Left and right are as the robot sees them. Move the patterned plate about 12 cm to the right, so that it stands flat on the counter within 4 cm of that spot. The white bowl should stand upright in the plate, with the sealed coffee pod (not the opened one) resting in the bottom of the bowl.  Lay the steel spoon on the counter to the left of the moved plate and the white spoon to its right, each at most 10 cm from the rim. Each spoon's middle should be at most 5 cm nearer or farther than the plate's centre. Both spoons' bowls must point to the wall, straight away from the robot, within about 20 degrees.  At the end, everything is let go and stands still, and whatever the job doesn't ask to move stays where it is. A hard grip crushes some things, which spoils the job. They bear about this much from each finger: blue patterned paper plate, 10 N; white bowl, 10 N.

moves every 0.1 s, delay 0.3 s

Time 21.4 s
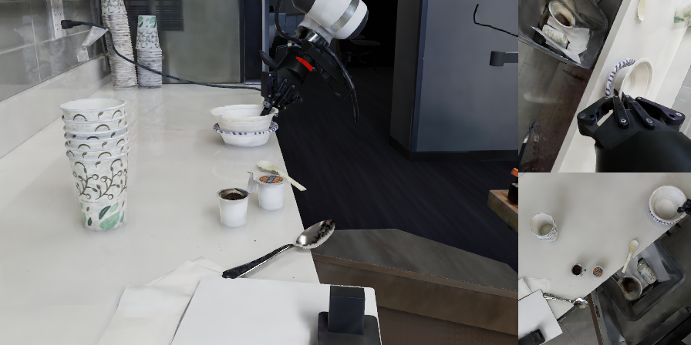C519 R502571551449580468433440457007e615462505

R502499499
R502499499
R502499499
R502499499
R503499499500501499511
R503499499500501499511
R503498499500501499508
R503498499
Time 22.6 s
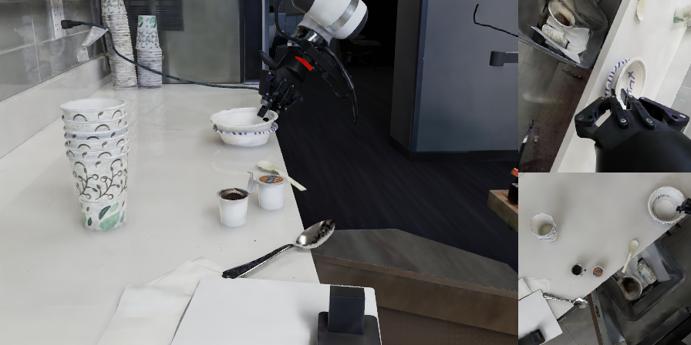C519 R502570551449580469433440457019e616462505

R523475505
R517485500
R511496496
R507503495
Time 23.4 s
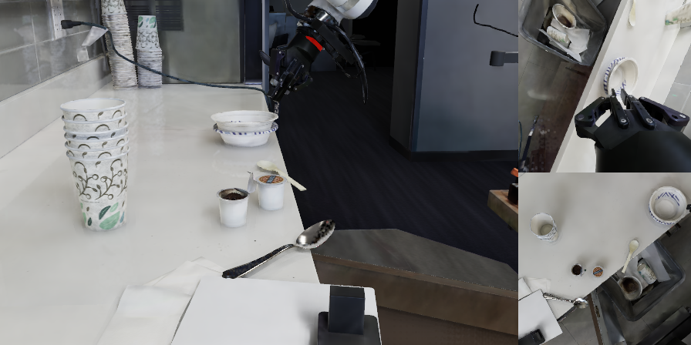C519 R508560555448580469433440457019e621457503

R501499498
R500498499
hold
hold
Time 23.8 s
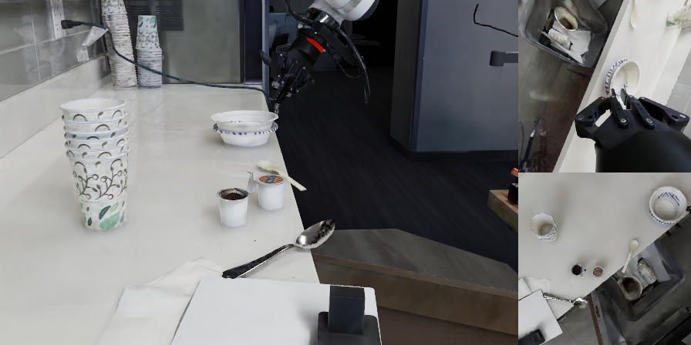C519 R508561555449580469432440457019e621457503

hold
hold
hold
R500501488500504498540
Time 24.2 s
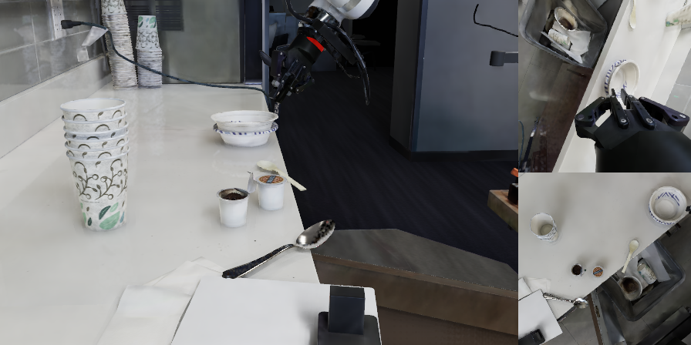C519 R508560554449580469432440457019e621456503

R499500475501508496540
R498500463502513493540
R498498455503516492540
R500497453503517492540
R502497453503517492538
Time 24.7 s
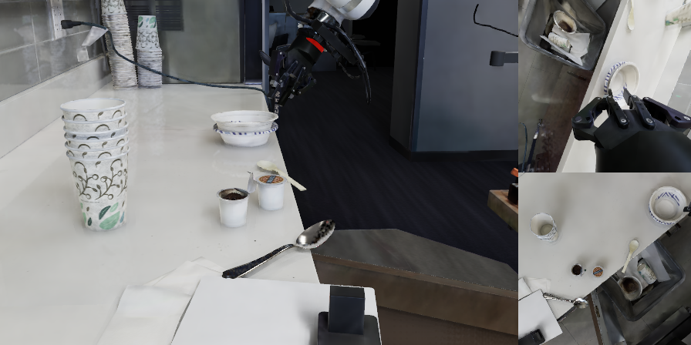C519 R508561551450581470429442461036e621455501

R505498455503518492528
R505498458502518492518
R505498458502518492509
R504498458501518493500
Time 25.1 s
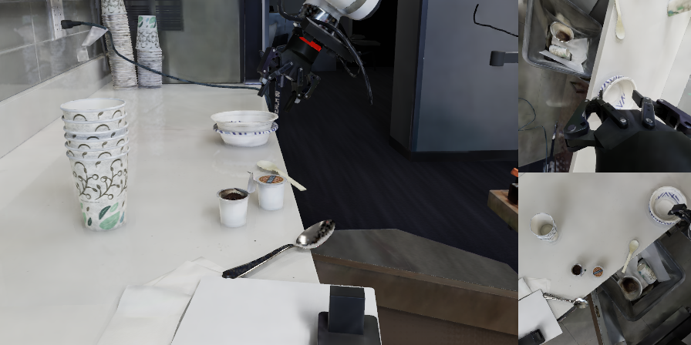C519 R506560534455587480417450473079e623450490

R502498459501518493500
R501498458500518493500
R501498457500518493500
R500498458499518493500
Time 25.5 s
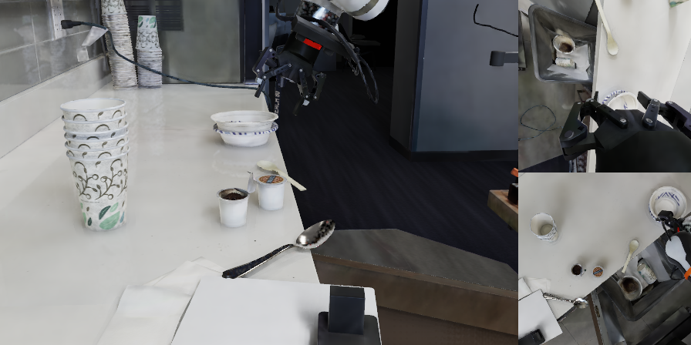C519 R507560519460591487410459488088e625446483

R499498457499518494500
R498497457498518494500
R498498457498517494500
R498498456497517493500
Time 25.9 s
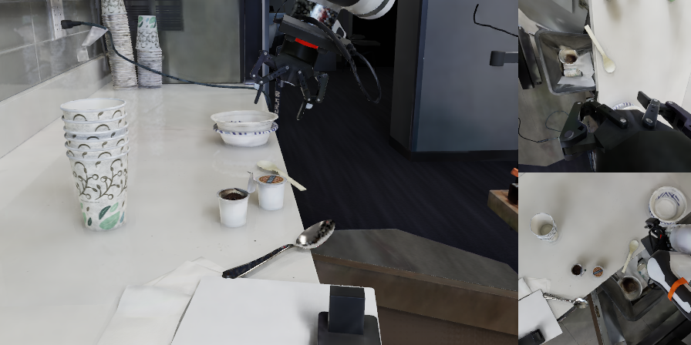C519 R507560505467594493406467504088e627445477

R499498455496517493500
R498497454496517493500
R497496454495517493500
R495496454495517493500
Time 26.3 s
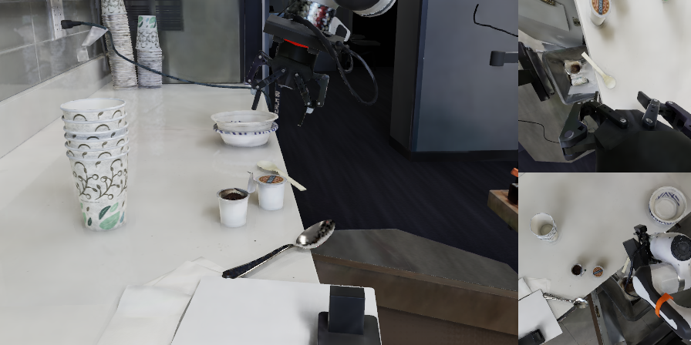C519 R507560491473596496406474522088e627444472

R493495454495516493500
R492496469497511495500
R490496469496512495500
R490498466495513495500
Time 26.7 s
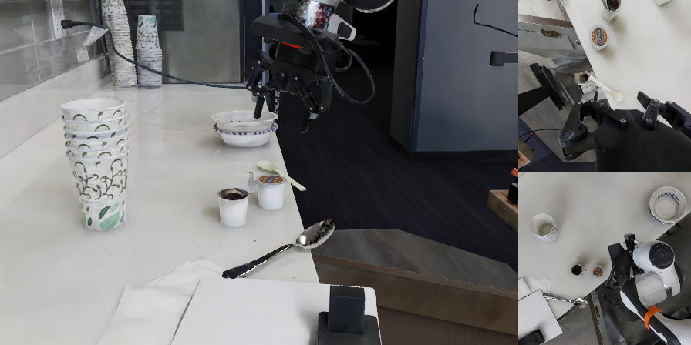C519 R509560478478597495409481537088e628444469

R489499459495515494500
R488500467496511496500
R486503464495511496500
R485506462495512495500
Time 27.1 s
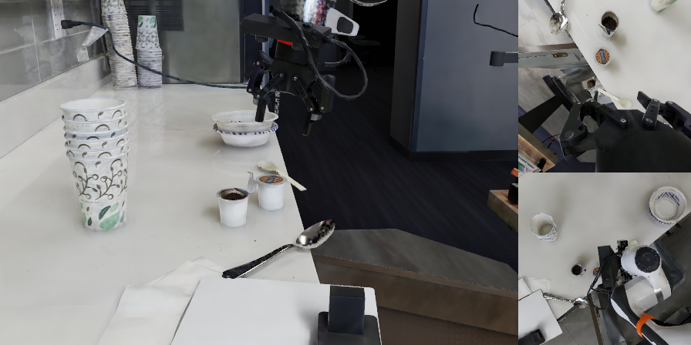C519 R509559467483598494414488549088e628444467

R485508455493514495500
R482521457494512496500
R481531464494508497500
R481537473495506498500
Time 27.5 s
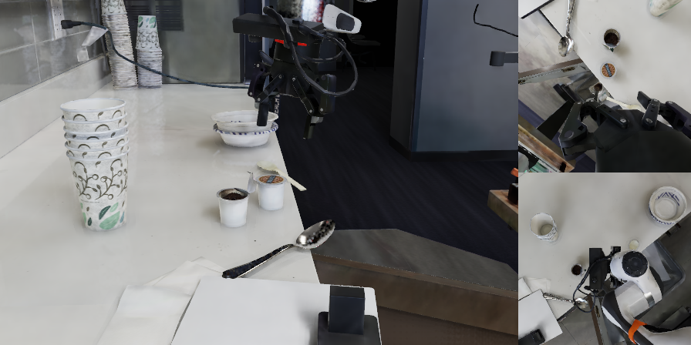C519 R509558456486599492421494561088e626445464

R480532482496504499500
R479528487497503501500
R479523489498502502500
R480520489497501502500
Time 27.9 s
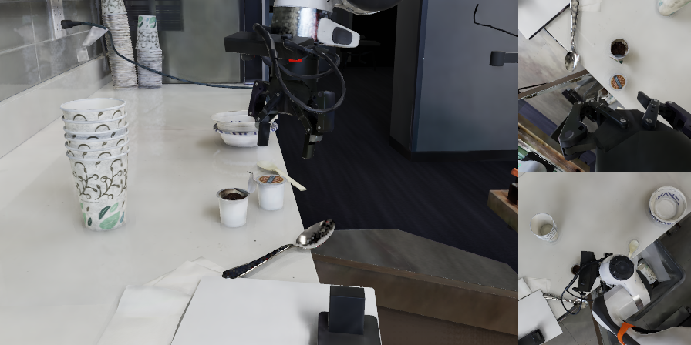C519 R509566448490599490426499567088e622447461

R481518489497501502500
R482516489497501502500
R482515490497500502500
R482514490498500502500
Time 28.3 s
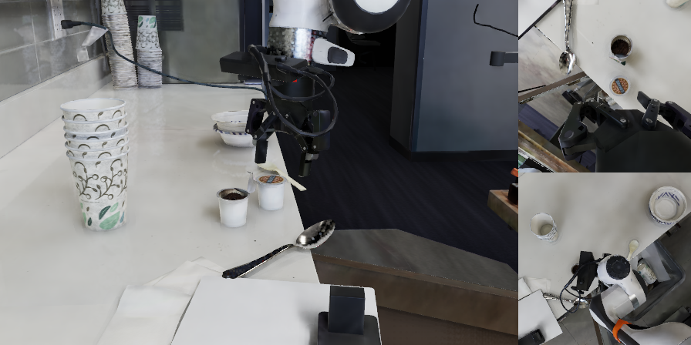C519 R508572447490599490426500568088e619450460

R482514490498500502500
R482514490497500502500
R483511490497500502500
R483509491497500502500
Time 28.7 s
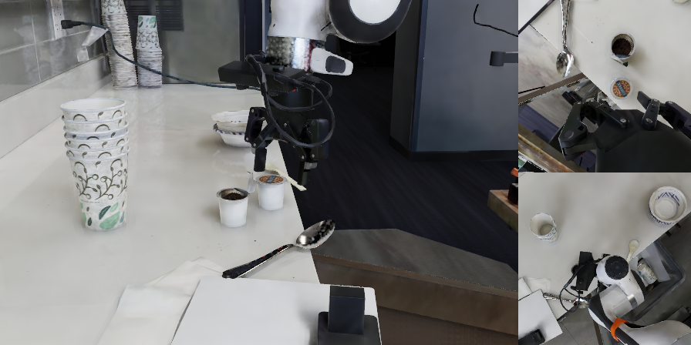C519 R508574447490599490427500568088e617451460

R483506492497500503500
R484505492497500503500
R484505492497500503500
R485505492497500502500
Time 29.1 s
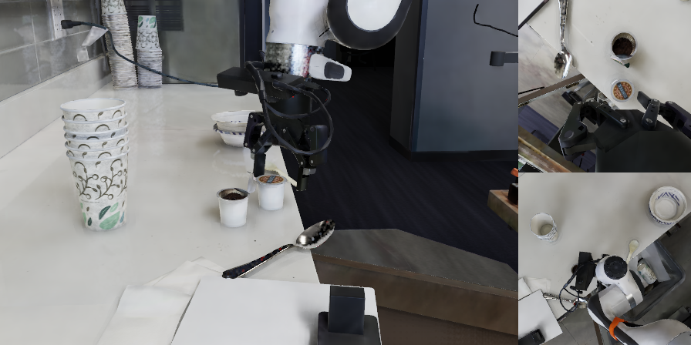C519 R507576447491599490427500568088e616452459

R487505494
R490504497
R494503499
R497501500
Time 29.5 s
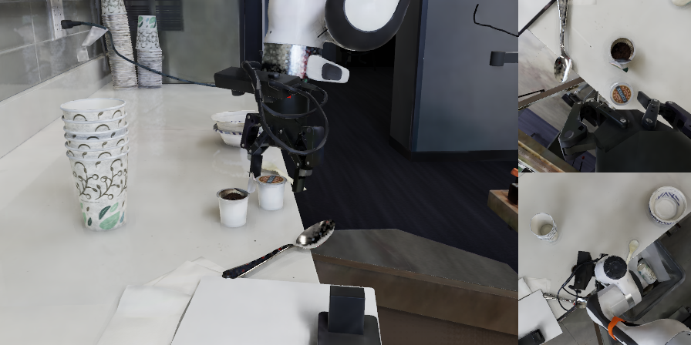C519 R505577445489599488427500569088e615453459

hold
R501498500
R502498500
R503498500
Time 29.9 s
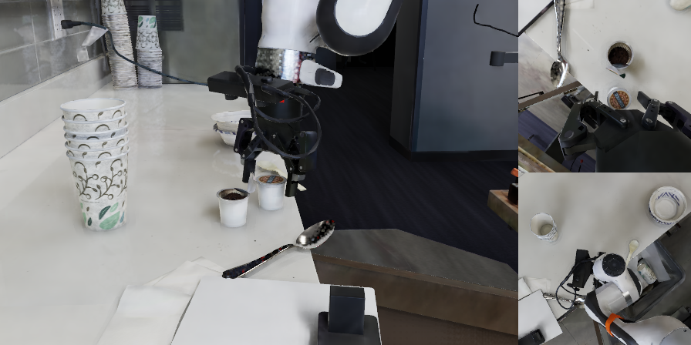C519 R503578445488599487427500568088e613454459

R503498500
R503498500
R503498500
R503498500
R503498500
R505498502500500500460
R507497505500500500460
R507498505500500500460
R507498505500500500460
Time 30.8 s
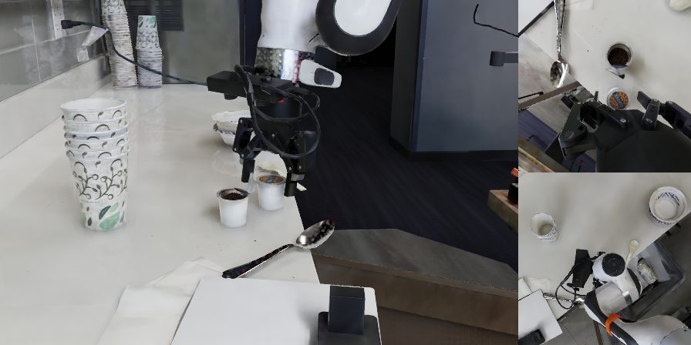C519 R503578444488598487427500568085e613454459

R507498503500500500460
R507499502500500500460
R506488505501500500460
R505476508501500500460
